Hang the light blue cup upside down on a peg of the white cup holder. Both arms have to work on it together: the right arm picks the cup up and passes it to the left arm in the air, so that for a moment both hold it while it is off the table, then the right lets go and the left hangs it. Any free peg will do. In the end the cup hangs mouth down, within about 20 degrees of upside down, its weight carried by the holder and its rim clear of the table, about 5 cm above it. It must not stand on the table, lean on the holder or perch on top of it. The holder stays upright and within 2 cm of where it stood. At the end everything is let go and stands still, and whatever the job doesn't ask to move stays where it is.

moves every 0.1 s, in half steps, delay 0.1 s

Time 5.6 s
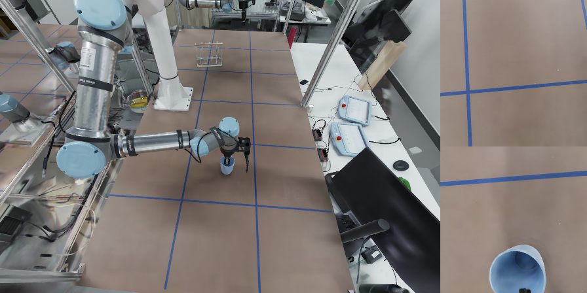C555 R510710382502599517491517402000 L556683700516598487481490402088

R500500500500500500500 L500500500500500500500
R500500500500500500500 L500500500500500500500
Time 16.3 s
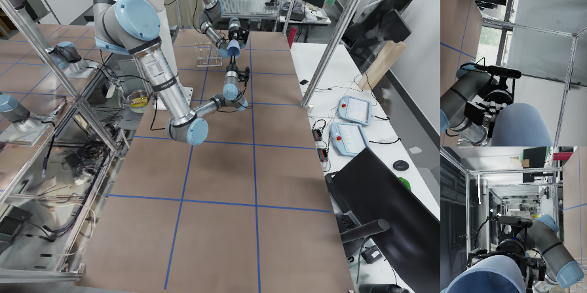C555 R521656528509493599501600507004 L522647540493501400517401498073

L500500498502500500460
L498502498502500502460
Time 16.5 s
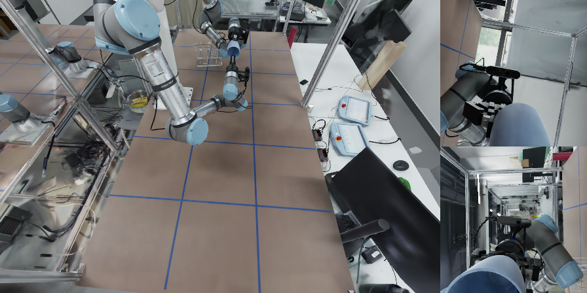C555 R521656528508494599500600506004 L522646540493500400517401498061

L498502500502500502460
L500502500500500500460
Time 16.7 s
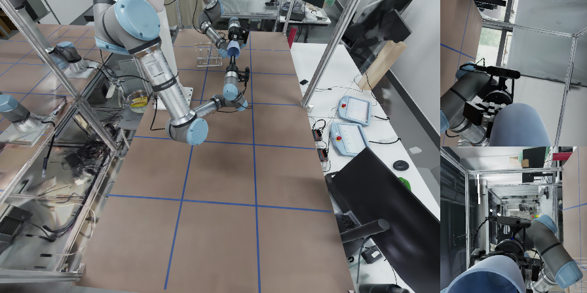C555 R521656528508494599500600506004 L522647540494501400517401498061

hold
hold
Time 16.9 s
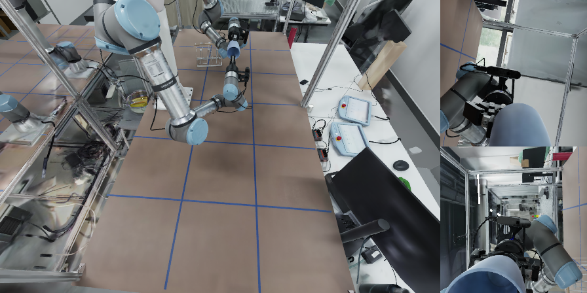C555 R521656528508494599500600506004 L522646540494501400517401498061

hold
R502498500500500500534
R502498500500500500534
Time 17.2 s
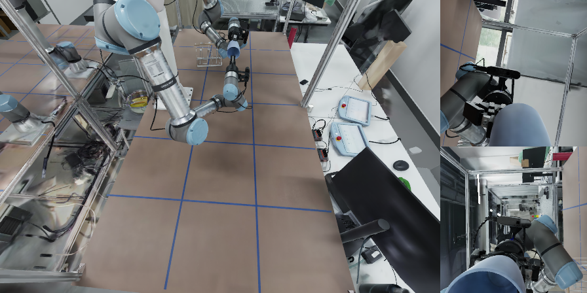C555 R521656528508494599500600506004 L522647540494501400517401498061

R502498500500500500534
R502498498500500500534
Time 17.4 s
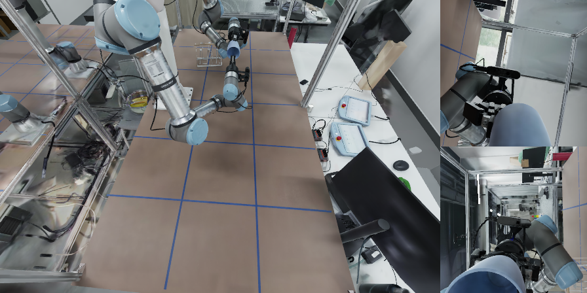C555 R521656528509494599500600506007 L522647540494501400517401498061

R500498496500500500528 L498500502
R500500492500500500513 L498498506
